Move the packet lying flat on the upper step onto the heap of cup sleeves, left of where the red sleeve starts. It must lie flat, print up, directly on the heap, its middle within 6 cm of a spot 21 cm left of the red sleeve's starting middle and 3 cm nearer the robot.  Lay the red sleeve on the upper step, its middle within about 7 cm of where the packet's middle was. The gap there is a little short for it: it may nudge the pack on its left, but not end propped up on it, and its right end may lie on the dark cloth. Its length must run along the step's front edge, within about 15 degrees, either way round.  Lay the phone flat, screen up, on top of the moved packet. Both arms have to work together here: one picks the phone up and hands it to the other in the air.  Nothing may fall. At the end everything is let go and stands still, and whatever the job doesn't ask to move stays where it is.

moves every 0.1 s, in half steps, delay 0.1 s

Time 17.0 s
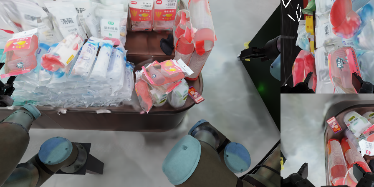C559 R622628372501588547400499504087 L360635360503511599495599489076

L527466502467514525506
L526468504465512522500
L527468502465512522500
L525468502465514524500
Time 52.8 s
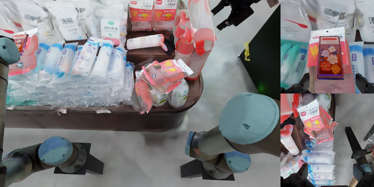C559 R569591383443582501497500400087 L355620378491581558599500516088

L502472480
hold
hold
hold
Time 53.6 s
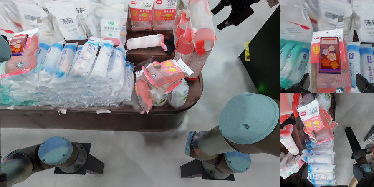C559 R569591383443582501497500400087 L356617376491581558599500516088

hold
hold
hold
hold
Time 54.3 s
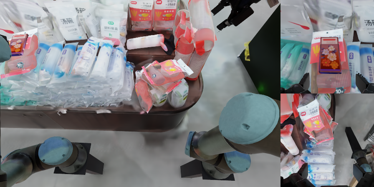C559 R569591383443582501497500400087 L356617376491581558599500516088

done
